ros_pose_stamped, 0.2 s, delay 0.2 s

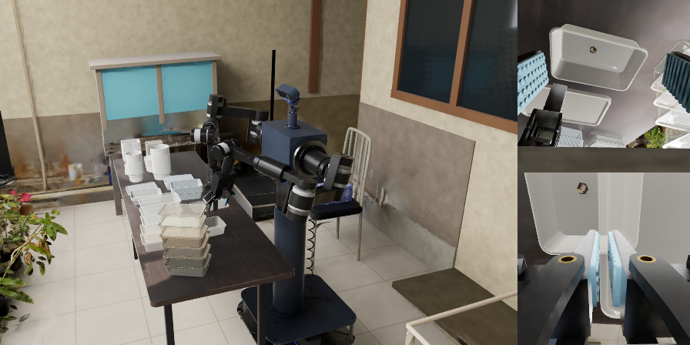R 395 -108 117, 0 0 -100, 6 -100 0, 6. L 431 34 182, 11 -41 -91, 95 32 -3, 81. Base. Camera 943 1793 1009, -35 -87 -34, -93 38 0
right_pose: {position: {x: 0.3953, y: -0.1080, z: 0.1174}, orientation: {x: -0.999, y: -0.032, z: 0.000, w: 0.000}}
right_gripper: {position: 0.0064}
left_pose: {position: {x: 0.4311, y: 0.0337, z: 0.1818}, orientation: {x: 0.566, y: 0.796, z: -0.136, w: 0.169}}
left_gripper: {position: 0.0812}
base: {forward: 0.0000, left: 0.0000, turn_left: 0.000}

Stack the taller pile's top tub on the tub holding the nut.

right_pose: {position: {x: 0.4301, y: -0.0442, z: 0.0936}, orientation: {x: -0.999, y: -0.033, z: 0.000, w: 0.000}}
right_gripper: {position: 0.0000}
left_pose: {position: {x: 0.4447, y: 0.0957, z: 0.2567}, orientation: {x: 0.476, y: 0.858, z: -0.103, w: 0.160}}
left_gripper: {position: 0.0844}
base: {forward: 0.0000, left: 0.0000, turn_left: 0.001}
